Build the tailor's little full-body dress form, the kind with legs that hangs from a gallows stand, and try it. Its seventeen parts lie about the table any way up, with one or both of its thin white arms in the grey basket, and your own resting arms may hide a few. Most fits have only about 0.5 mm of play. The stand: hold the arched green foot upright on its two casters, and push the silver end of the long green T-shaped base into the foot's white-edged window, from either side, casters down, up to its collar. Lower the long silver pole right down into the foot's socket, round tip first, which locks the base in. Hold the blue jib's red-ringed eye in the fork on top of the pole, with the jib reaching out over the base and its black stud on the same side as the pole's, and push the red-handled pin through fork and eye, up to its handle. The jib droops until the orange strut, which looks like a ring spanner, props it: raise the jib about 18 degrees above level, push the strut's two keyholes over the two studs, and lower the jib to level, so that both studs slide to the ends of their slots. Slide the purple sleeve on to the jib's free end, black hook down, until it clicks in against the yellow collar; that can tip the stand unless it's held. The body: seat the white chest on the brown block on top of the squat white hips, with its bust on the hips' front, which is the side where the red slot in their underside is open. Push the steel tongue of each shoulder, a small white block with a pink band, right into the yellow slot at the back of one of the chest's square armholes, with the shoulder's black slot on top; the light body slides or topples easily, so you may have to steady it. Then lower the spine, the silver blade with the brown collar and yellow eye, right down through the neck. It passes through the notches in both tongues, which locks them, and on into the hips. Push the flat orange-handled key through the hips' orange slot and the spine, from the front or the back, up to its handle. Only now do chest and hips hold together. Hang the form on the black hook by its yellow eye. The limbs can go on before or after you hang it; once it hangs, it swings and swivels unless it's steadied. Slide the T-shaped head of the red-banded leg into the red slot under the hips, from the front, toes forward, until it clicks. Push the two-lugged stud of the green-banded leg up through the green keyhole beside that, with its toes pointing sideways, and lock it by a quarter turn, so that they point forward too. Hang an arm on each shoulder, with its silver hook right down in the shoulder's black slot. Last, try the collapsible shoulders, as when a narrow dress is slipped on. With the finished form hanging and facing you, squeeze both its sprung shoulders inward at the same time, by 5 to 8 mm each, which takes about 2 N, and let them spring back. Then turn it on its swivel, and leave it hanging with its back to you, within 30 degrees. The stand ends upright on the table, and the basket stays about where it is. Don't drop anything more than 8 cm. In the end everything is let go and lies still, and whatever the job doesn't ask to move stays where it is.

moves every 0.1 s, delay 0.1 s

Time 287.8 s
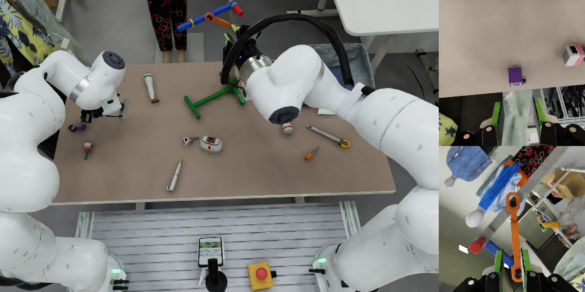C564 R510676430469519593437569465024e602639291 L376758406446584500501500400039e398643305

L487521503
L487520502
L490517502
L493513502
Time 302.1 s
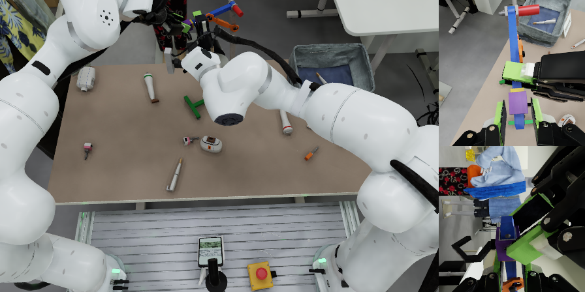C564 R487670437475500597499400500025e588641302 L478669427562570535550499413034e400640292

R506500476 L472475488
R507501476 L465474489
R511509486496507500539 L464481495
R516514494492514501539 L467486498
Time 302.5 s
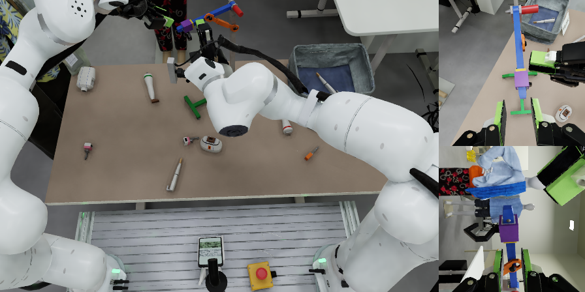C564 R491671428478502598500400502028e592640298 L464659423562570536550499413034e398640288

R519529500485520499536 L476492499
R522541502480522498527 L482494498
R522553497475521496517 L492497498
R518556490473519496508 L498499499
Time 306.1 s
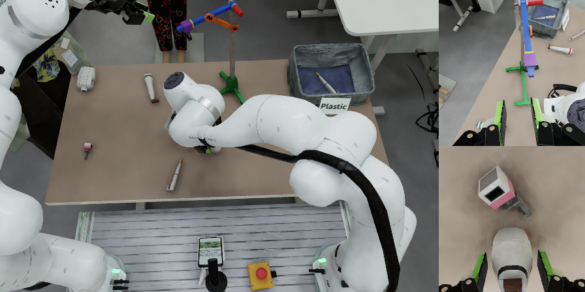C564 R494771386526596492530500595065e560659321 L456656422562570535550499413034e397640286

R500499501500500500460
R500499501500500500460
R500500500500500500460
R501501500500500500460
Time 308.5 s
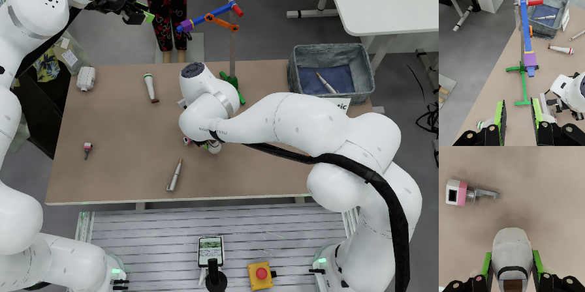C564 R495763382508599489589498545049e569651314 L456656422562570535550499413034e397640286

R502497493502537504490
R502496494500537504490
R504496494500537504490
R505496495500537503490
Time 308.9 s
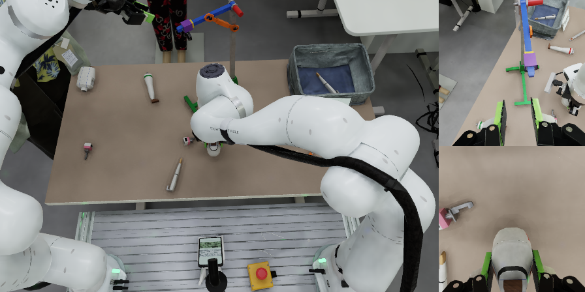C564 R496763380496599488599503489049e575647311 L456656422562570535550499413034e397640286

R504495495499537503490
R505496495498537503490
R506496497498537504490
R508496497498537504490
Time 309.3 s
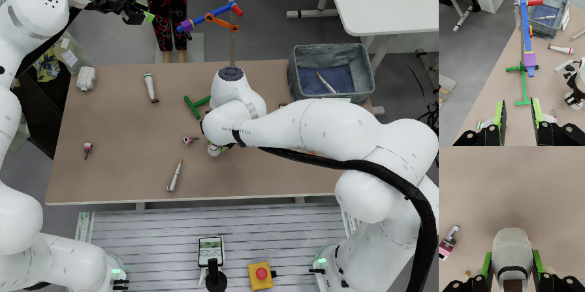C564 R499762380486599491576505436049e580644307 L456656422562570535550499413034e397640286

R508496496497537504490
R509496497496537503490
R510497498496536504490
R509497499496532504490
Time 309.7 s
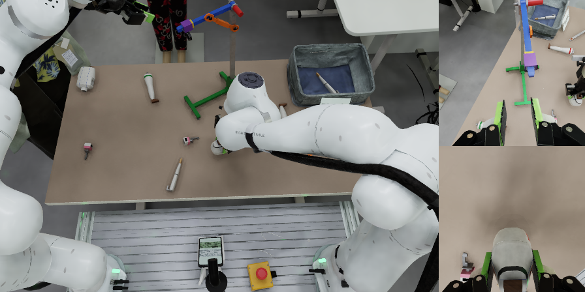C564 R502761380478597495535503406049e586642304 L456656422562570535550499413034e397640286

R509499498496528503490
R504506499498516502490
R500514499500505501490
R498510500
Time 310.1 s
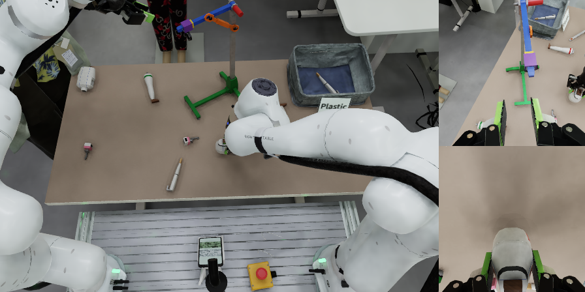C564 R506764380474597499503500400049e589641302 L456656422562570535550499413034e397640286

R496501501
R496494500
R498496498
R498498499
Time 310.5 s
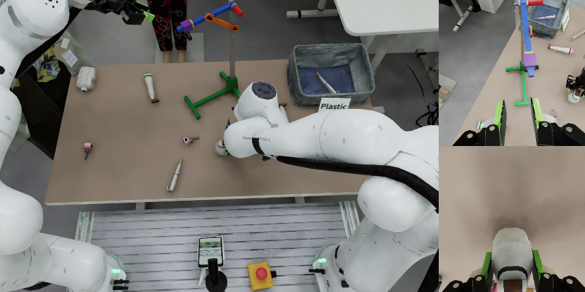C564 R506766380474596499502500400049e588641303 L456656422562570535550499413034e397640286

R498497499
R498497499
R500499499
hold
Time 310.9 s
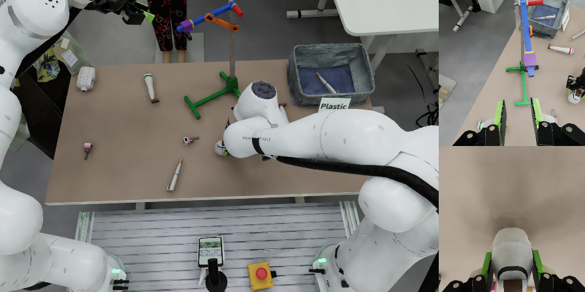C564 R505765380473596499502500400049e588641303 L456656422562570535550499413034e397640286

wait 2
R500503500
R500506501
R500506501
R499506501
R499505500
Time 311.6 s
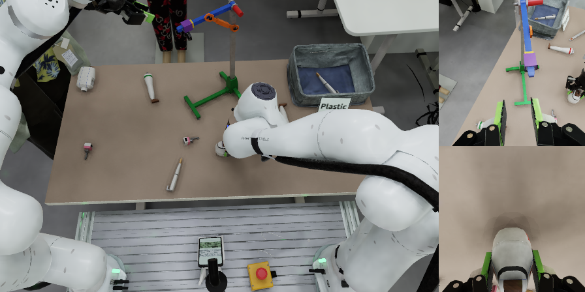C564 R506767380474596499502499400049e587642303 L456656422562570535550499413034e397640286

R500505501
R500506501500499499490
R500506501
R499505501
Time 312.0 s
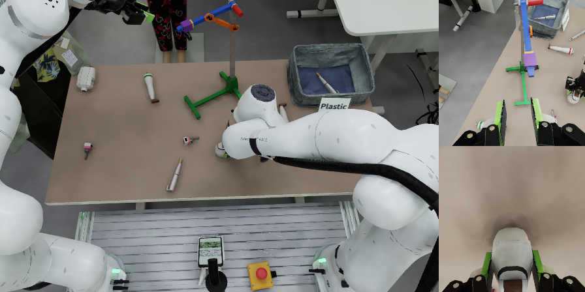C564 R506770380474597498503499400049e585642304 L456656422562570535550499413034e397640286

R499503501
hold
R500502501
R500502501
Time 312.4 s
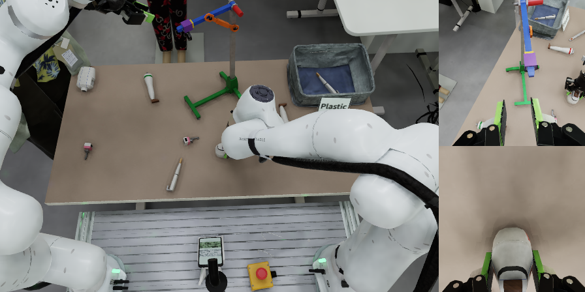C564 R506770380474597498503499400049e585642305 L456656422562570535550499413034e397640286

R500502501
hold
hold
hold
R499501501501500500514
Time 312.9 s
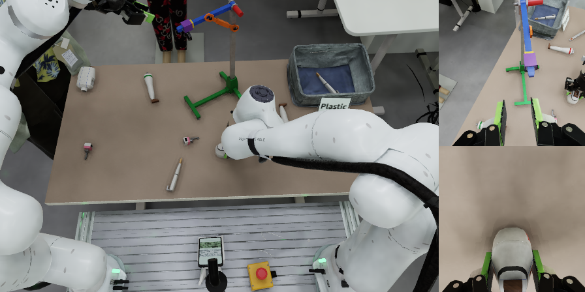C564 R506771380474597498503499400049e584643305 L456656422562570535550499413034e397640286

R499501500500500500513
R500500500500500500513
R500500500500500500507
hold
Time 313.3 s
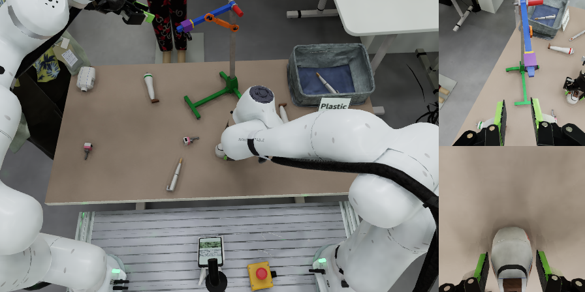C564 R505771380474597499503499400062e584643305 L456656422562570535550499413034e397640286

hold
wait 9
R504485500 L493509509494491498540
R508471500 L486517517487482496540
R509466498 L478528527483474494540
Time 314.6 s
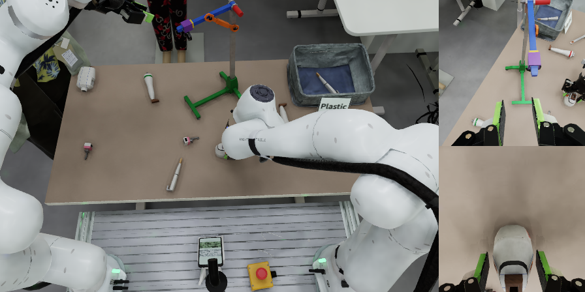C564 R506765380474597499503500400062e587642303 L453660426560571536561489422046e397640288

R509474498 L476531529480469492539
R504491500 L473534528480467491530
L473533527480467491521
L471534525481466490512
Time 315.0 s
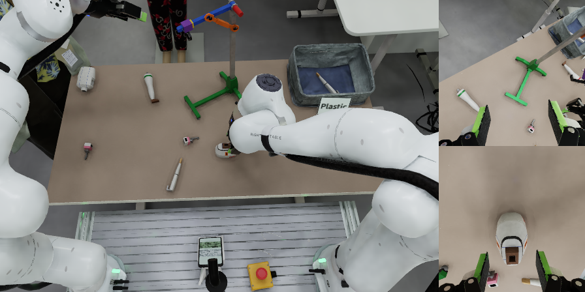C564 R509758380474597499503500400062e593640300 L442674438551575541585459468082e397641294

L470534524482466490500
L469535522482465490500
L468535521482465490500
L468535519484465489500
